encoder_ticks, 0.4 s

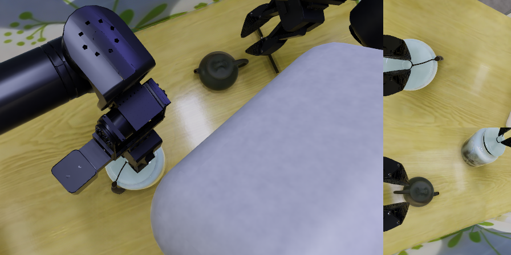R joints 2 -47 10 -134 12 53 75, 344 -187 150, 13 51 -85, 97 -24 0, 29. L joints -85 26 -106 -106 -27 -80 -76, 246 129 143, -6 25 -97, 97 26 1, 15. Camera 137 50 879, 14 -7 -99, -46 -89 0
2068,1519,2167,526,2180,2646,2901,29,1084,2342,842,848,1740,1137,1184,15

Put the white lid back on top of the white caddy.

2068,1518,2167,526,2179,2646,2901,30,1076,2335,829,847,1701,1146,1233,0
